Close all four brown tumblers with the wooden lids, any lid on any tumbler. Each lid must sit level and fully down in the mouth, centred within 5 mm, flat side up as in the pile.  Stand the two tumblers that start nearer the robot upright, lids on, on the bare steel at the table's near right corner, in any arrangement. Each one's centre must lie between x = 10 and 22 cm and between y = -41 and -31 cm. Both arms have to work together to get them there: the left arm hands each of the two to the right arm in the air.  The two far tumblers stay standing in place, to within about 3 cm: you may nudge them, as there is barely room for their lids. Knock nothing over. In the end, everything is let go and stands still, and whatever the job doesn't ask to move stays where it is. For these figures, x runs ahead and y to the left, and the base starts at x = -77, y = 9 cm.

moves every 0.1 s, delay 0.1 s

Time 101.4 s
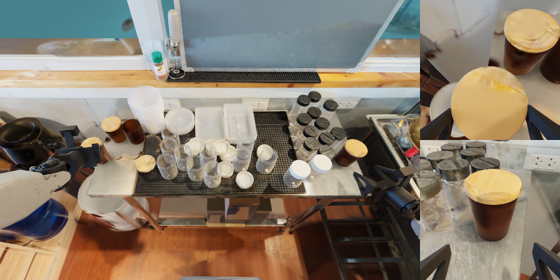C556 R634666330473531591596499529083e637621176 L392659348489563577599500514071e358571220 E500555

R500498501
R500498500
R500498500 L501500499
L501500498
L501500499
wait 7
R500498500 L500499499499500499518
R500498500 L501499499500500499518
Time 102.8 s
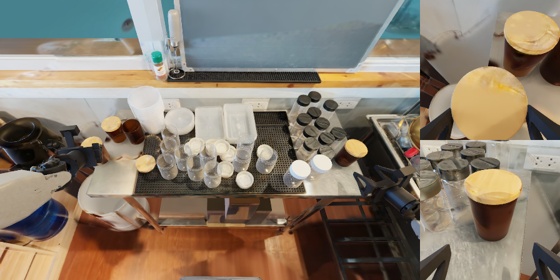C556 R634666330473531591596499529083e637621176 L393659348489562578599500514071e358572220 E500555

L501499499500500499517
R500498500 L499494502
R500498500 L498492504
R499498500 L498493503
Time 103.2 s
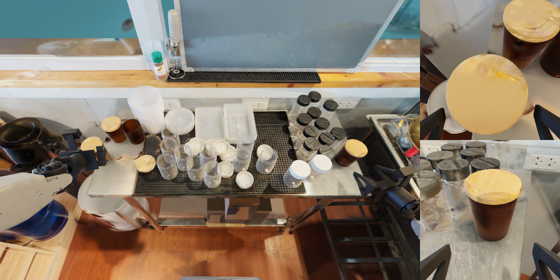C556 R634666330473531591596499529083e637621176 L393662346490564576599499514088e358572220 E500555

L499494503
L499497504504500501500
L499501505508500502500
L499506505510500502500
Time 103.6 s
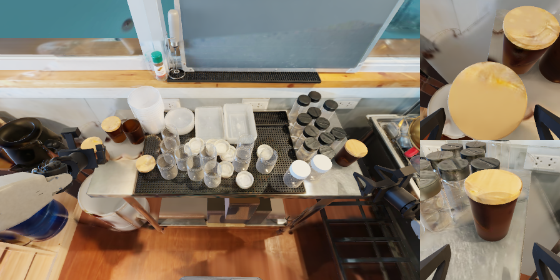C556 R634666330473531591596499529083e637621176 L392659349489558581599500514088e358573220 E500555

L501512502511500501500
L502515501511500501500
L501513501510500501500
R500498500 L501509501506500500500
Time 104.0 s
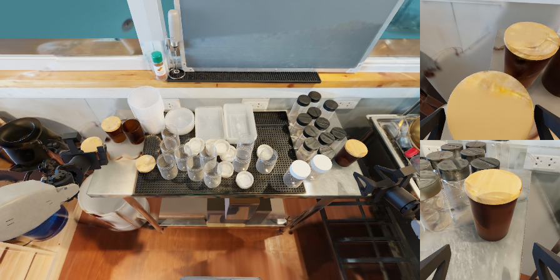C556 R634666330473531591596499529083e637621176 L392662351488545588599500514088e359578221 E500555

R500498500 L501507502506500500500
R500498500 L500506503507500501500
R500498500 L501507502507500501500
R500498500 L502509499505500500500
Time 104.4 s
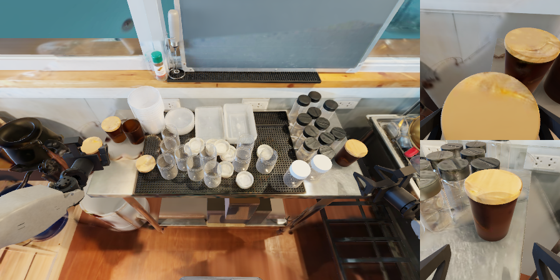C556 R634666330473531591596499529083e637621176 L392664352488536593599500513088e361582221 E500555

R500498500 L501507500505499501500
R500498500 L500504500503499501500
L501503499
R500498500
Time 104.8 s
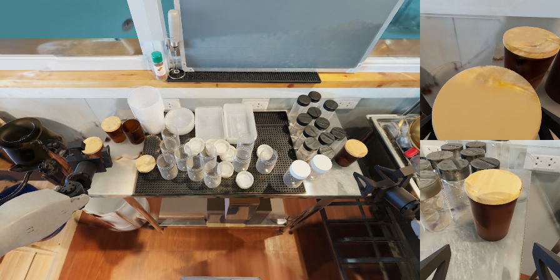C556 R634666330473531591596499529083e637621176 L392666353487530594599500514088e363586221 E500555

R500498500
R500498500
R501498500
R500498500
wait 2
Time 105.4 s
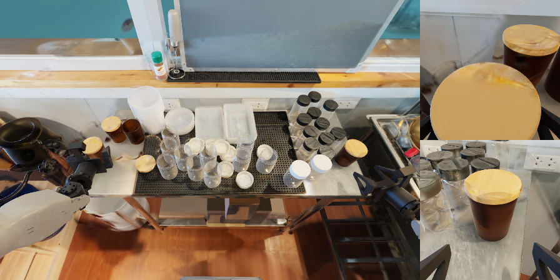C556 R634666330473531591596499529083e637621176 L392667352487530594599500514088e363586221 E500555

R500498500 L500498500
R500498500 L499498500
L500498500
R500498500 L500498500
R500498500500500500507 L500498500500500500460
R500498500500500500507 L500498500500500500460
R500498500500500500505 L500498500500500500460
